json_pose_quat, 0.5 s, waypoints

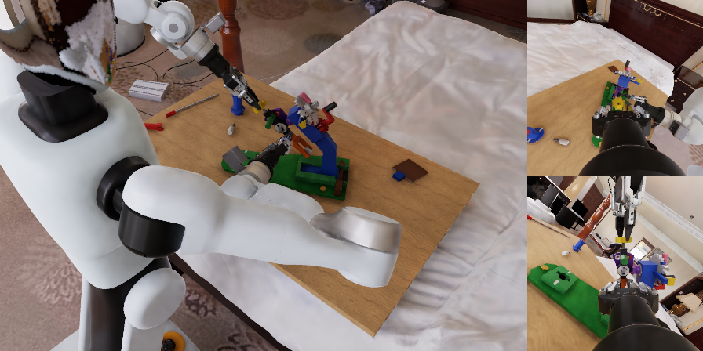R 527 -18 246, 94 32 -12, 30 -62 72, 20. L 489 60 331, 35 -61 -71, -68 -69 26, 38. Camera -198 -616 1003, 52 49 -70, 69 -72 0
{"right": {"position": [0.527, -0.018, 0.246], "rotation": [0.160, 0.629, 0.406, 0.643], "gripper": 0.020}, "left": {"position": [0.489, 0.060, 0.331], "rotation": [0.248, 0.873, -0.305, 0.289], "gripper": 0.038}}

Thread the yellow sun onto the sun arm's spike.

{"right": {"rotation": [0.160, 0.629, 0.406, 0.644], "gripper": 0.000}, "left": {"position": [0.495, 0.052, 0.321], "rotation": [0.248, 0.873, -0.304, 0.290], "gripper": 0.000}}
